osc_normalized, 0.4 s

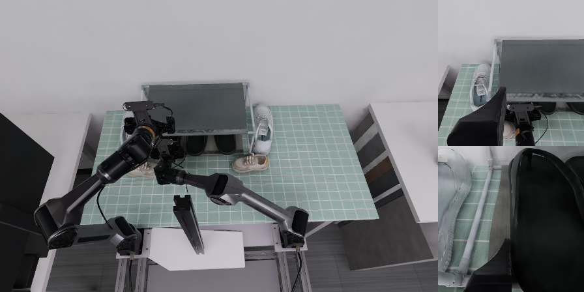R 393 184 30, 82 3 -57, 2 -100 -2, 90. L 306 174 368, 82 1 -58, 1 -100 -1, 99. Camera -187 -15 1040, 50 -3 -87, -4 -100 1

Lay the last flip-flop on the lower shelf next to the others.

[0.002, -0.001, -0.002, 0.000, 0.000, 0.000, 0.00, 0.000, 0.000, 0.000, 0.000, 0.000, 0.000, -1.00]
